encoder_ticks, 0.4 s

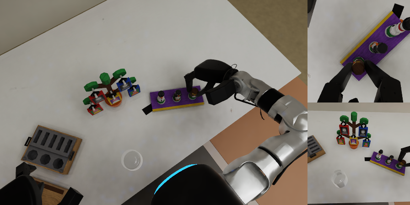R joints -12 -90 23 4 18 -15 10, 274 -249 60, -10 26 -96, 94 35 0, 22, tips -4 83 145, 2 122 143, -47 55 75. L joints 22 74 20 -19 15 12 10, 299 323 116, 37 7 -93, 92 -16 36, 40, tips 12 77 135, 14 134 133, 55 59 66. Camera 116 21 765, 28 -17 -95, -54 -84 -1
1912,1025,2315,2090,2256,1877,2166,22,-4,83,145,2,122,143,-47,55,75,2298,2885,2273,1836,2216,2188,2162,40,12,77,135,14,134,133,55,59,66

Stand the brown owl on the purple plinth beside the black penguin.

1911,1025,2314,2091,2252,1878,2164,15,-4,83,145,2,123,143,-47,55,75,2298,2885,2273,1836,2216,2188,2162,47,12,78,135,14,133,133,55,59,66
